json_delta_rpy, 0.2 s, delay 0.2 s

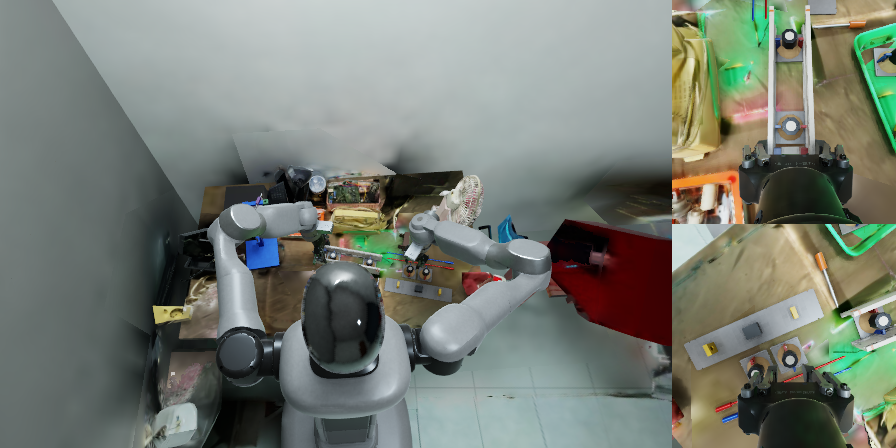R 421 -294 54, 0 1 -100, 62 79 0, 36. L 502 31 26, -7 -25 -96, -96 27 0, 65. Camera -193 9 1502, 49 -1 -87, -6 -100 -2

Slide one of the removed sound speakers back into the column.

{"right": {"position": {"x": 0.6, "y": 0.4, "z": -4.8}}, "left": {"grip": 0.23}}
